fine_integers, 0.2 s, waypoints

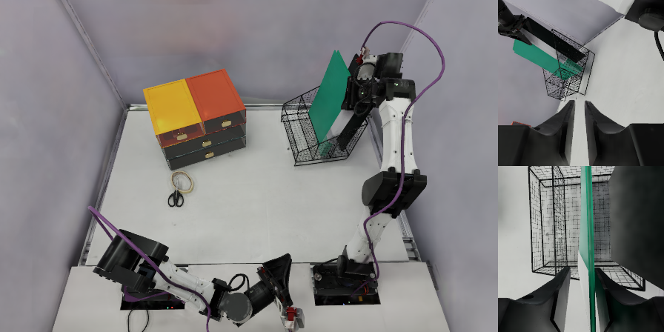R 484 -332 303, 70 16 -70, 11 -99 -11, 28. L 10 -101 208, 53 -85 2, -44 -29 -85, 10. Camera -162 9 970, 53 -1 -85, -2 -100 0
48422,-33234,30269,-27650,-891,-11470,2770,1015,-10126,20824,11563,-18638,22458,989

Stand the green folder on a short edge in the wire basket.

48065,-33129,30074,-27672,-890,-11277,2954,1001,-10141,20837,11560,-18626,22459,1033
